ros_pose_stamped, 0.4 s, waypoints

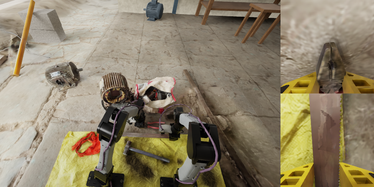R 279 -183 8, -4 15 -99, 100 1 -4, 30. L 363 11 -11, 7 -33 -94, 100 -4 8, 26. Camera -69 17 828, 66 3 -75, 7 -100 2
right_pose: {position: {x: 0.2787, y: -0.1827, z: 0.0077}, orientation: {x: -0.704, y: -0.706, z: -0.038, w: 0.069}}
right_gripper: {position: 0.0300}
left_pose: {position: {x: 0.3628, y: 0.0108, z: -0.0115}, orientation: {x: 0.714, y: 0.679, z: -0.092, w: 0.146}}
left_gripper: {position: 0.0257}

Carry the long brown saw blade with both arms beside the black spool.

right_pose: {position: {x: 0.2786, y: -0.1830, z: 0.0076}, orientation: {x: -0.705, y: -0.704, z: -0.038, w: 0.074}}
right_gripper: {position: 0.0200}
left_pose: {position: {x: 0.3772, y: 0.0045, z: -0.0134}, orientation: {x: 0.708, y: 0.679, z: -0.078, w: 0.178}}
left_gripper: {position: 0.0365}
